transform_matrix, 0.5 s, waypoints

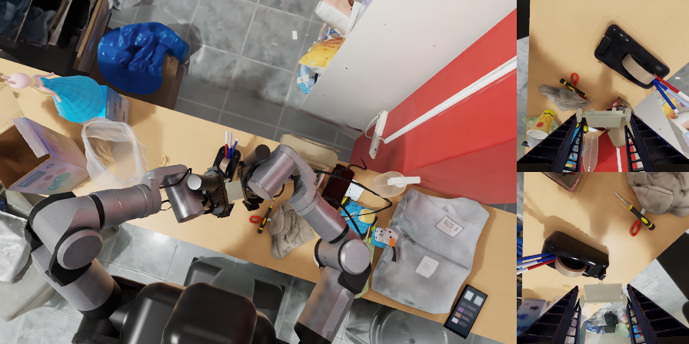R 359 28 184, -13 23 -96, -87 -49 0, 72. L 339 64 183, 12 -22 -97, 87 50 0, 75. Camera 307 -56 1338, 10 5 -99, 30 -95 -2
right matrix: 0.473 -0.872 -0.128 0.359 -0.841 -0.490 0.230 0.028 -0.263 -0.001 -0.965 0.184; gripper: 0.072
left matrix: -0.482 0.868 0.121 0.339 0.840 0.497 -0.219 0.064 -0.250 -0.004 -0.968 0.183; gripper: 0.075

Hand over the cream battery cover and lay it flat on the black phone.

right matrix: 0.478 -0.870 -0.122 0.354 -0.842 -0.493 0.221 0.037 -0.252 -0.003 -0.968 0.179; gripper: 0.071
left gripper: 0.035
